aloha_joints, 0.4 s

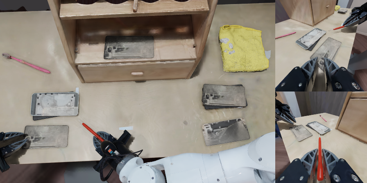R joints -31 -65 -27 -109 70 -2 -47, 327 122 37, 56 63 -53, 75 -66 1, 11. L joints 122 -25 -99 -85 -32 -4 -55, 330 371 37, 42 -61 -67, -83 -56 -1, 19. Camera 234 8 835, 30 -3 -96, -4 -100 2
[2.134, -0.438, -1.727, -1.490, -0.552, -0.073, -0.954, 0.23, -0.534, -1.127, -0.478, -1.906, 1.230, -0.040, -0.816, 0.13]

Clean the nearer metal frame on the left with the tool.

[2.148, -0.441, -1.737, -1.495, -0.552, -0.075, -0.950, 0.23, -0.516, -1.324, -0.325, -1.906, 1.524, 0.230, -0.954, 0.00]
